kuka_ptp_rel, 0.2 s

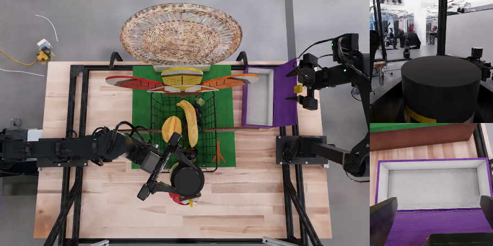R joints -92 77 68 -79 -31 -86, 222 -377 198, 4 51 -86, 100 -9 0, 78. L joints 3 85 65 25 32 -3, -72 -10 381, -49 -87 5, -87 49 1, 61. Camera -2 -3 920, 13 -1 -99, 0 -100 1

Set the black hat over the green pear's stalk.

R: GRIP(78.3)
L: PTP_REL {A1 0.12, A2 -0.03, A3 0.17, A4 -0.16, A5 0.36, A6 -0.10}
L: GRIP(25.9)
